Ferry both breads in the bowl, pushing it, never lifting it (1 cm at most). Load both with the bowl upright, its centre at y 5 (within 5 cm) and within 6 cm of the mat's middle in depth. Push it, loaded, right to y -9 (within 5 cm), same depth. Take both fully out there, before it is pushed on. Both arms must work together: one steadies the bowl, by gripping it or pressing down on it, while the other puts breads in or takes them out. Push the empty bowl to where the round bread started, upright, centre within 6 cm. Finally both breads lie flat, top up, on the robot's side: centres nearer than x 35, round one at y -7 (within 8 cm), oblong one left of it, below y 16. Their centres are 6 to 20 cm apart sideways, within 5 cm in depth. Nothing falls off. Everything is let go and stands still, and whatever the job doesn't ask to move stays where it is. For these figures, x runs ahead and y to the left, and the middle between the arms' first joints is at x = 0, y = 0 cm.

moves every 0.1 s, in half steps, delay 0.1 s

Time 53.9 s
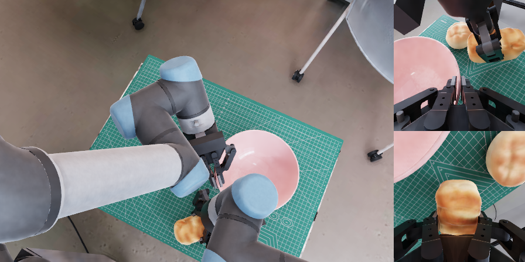C570 R503722271468594490530500405046 L515713296529575440405516474007

R498532496
R498528496
R498524496
R499518498498500501529
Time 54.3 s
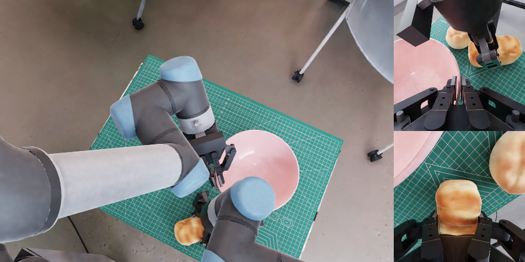C570 R503727270468594490530500405046 L515713296529575440405516474007

R499516498498500501529
R499510498498500501529
R499506498500500500524
R504488500500500500512
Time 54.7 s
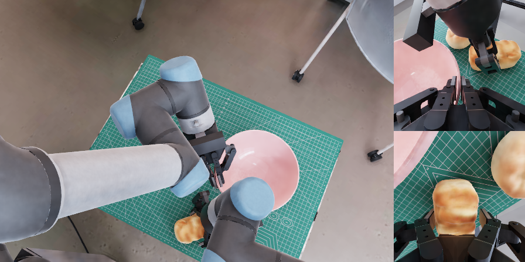C570 R503729270468594490530500405069 L515713296529575440405516474007

R510472502
R523440502
R533418500
R548402489
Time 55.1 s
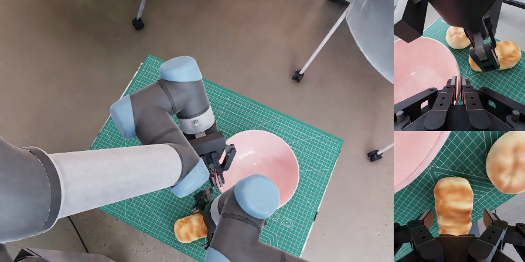C570 R506722270468594490530500405076 L515713296529575440405516474007

R553404477
R556410465
R556416460
R546438465
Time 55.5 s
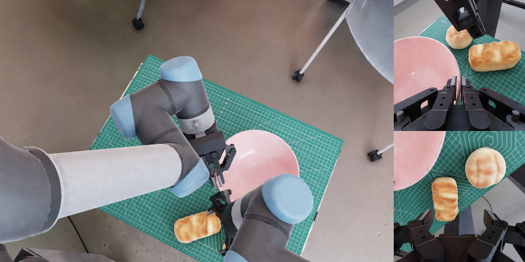C570 R514705266468594490530500405076 L515713296529575440405516474007

R535454475
R516480488
R509490496
hold
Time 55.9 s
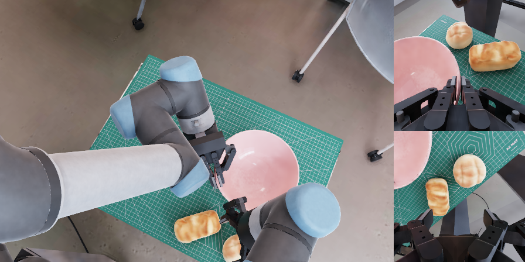C570 R520698261468594490530500405076 L515713296529575440405516474007

hold
L491498504
L482496508
L473496513
L470498516
L468498517
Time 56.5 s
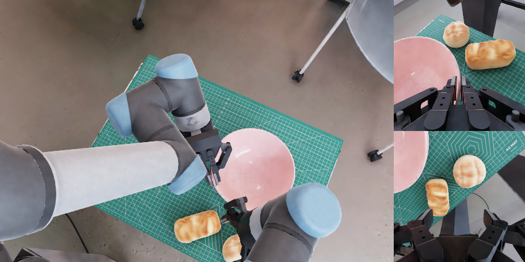C570 R520698261468594490530500405076 L512713297528575440405516474007

L468496517
L469496514
L470496516
L470496516
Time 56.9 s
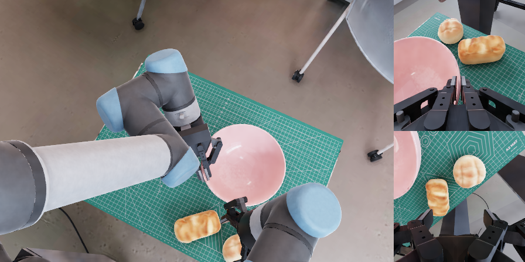C570 R520698261468594490530500405076 L507713300528574440405515474007

L468496517
L467496515
L468498517
L468496517
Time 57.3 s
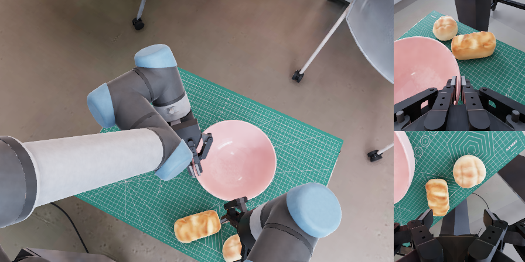C570 R520698261468594490530500405076 L501713303528574440405515474007

L468496517
L469496514
L469498514
L469498514
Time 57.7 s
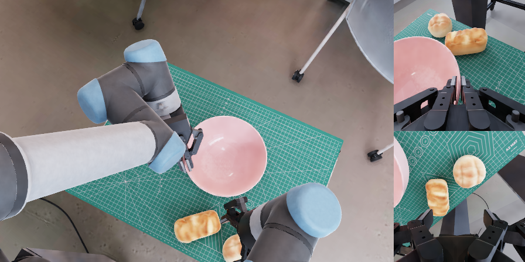C570 R520698261468594490530500405076 L495713306528574440405515474007

L467496515
L467496513
L467496513
L468496513
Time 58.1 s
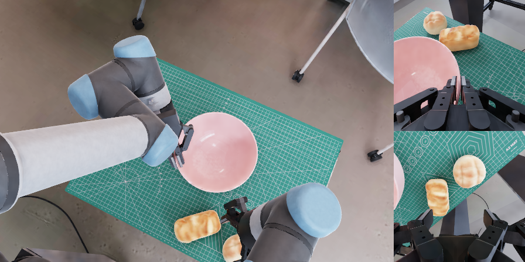C570 R520698261468594490530500405076 L491713308528574440405515474007

L468496513
L466496512
L466498512
L465498510
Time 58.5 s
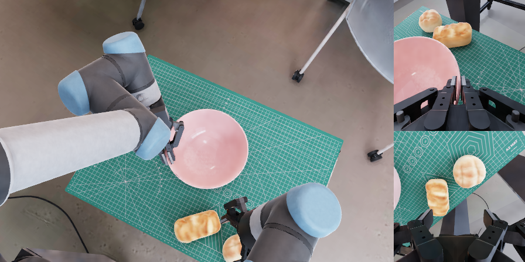C570 R520698261468594490530500405076 L485713310528574440405515474007

L467498509
L467496509
L467496509
L467496509
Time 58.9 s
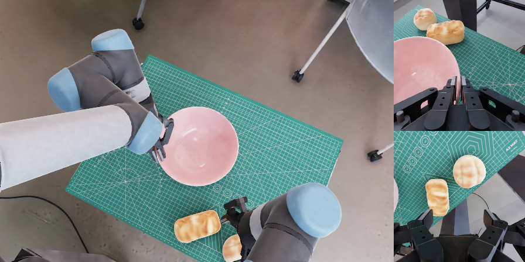C570 R520698261468594490530500405076 L479713311528574440405515474007

L466498507
L466498507
L464498508
L466496507
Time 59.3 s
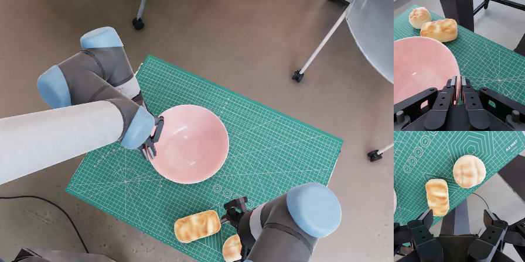C570 R520698261468594490530500405076 L474713313528574440405515474007

L466496507
L465496505
L465498505
L465498505
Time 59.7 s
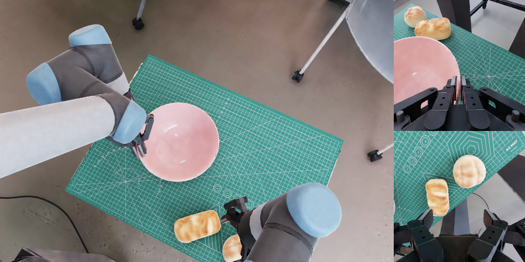C570 R520698261468594490530500405076 L468713314528574440405516474007

L465498505
L465496505
L467496505
L467496505
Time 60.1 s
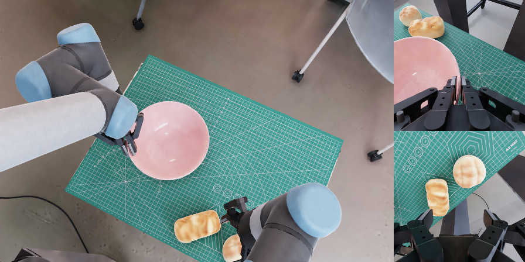C570 R520698261468594490530500405076 L461713315528574440405516474007

L464498504
L464498504
L465498505
L467496505
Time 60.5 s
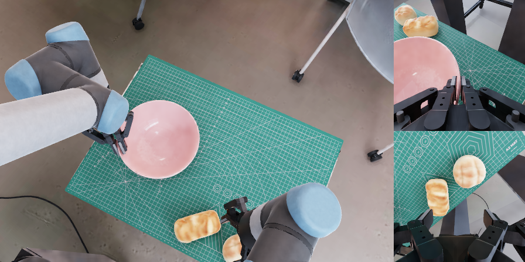C570 R520698261468594490530500405076 L456713316528574440405516474007

L465496505
L465496505
L465498505
L467498505
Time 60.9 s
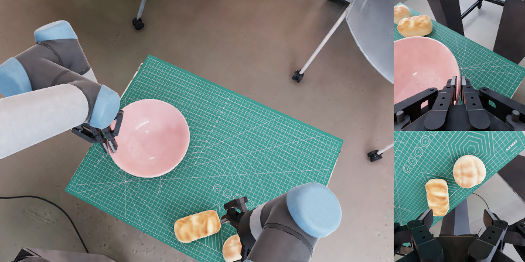C570 R520698261468594490530500405076 L450713316528574439405515474007

L468496506
L468496506
L466496507
L466496507
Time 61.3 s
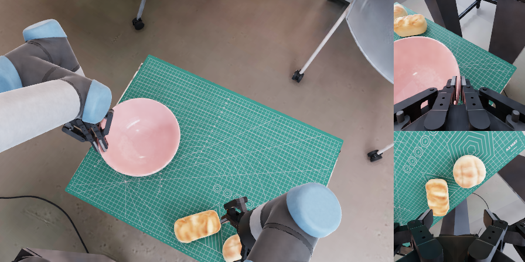C570 R520698261468594490530500405076 L444713317528574439405515474007

L466496507
L468496506
L468496506
L466496507
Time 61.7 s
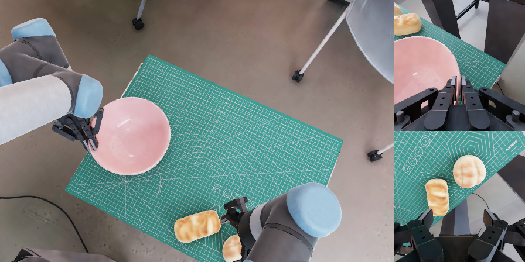C570 R520698261468594490530500405076 L438713318528574439405515474007

L466496507
L466496507
L466498507
L466498507
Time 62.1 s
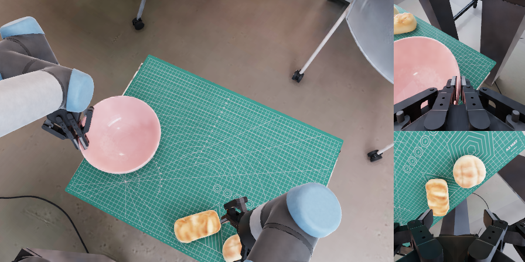C570 R520698261468594490530500405076 L431713319529574440405516474007

L474498506
L484500503500500500532
L490504502500500500532
L493504503500500500531
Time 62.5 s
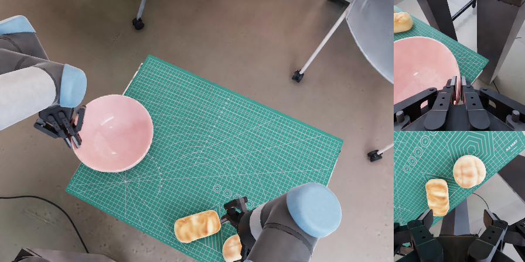C570 R520698261468594490530500405076 L428713319529574440405516474013

L495502503500500500518
L493490510500500500540
L491480518500498500540
L482456537500498500540
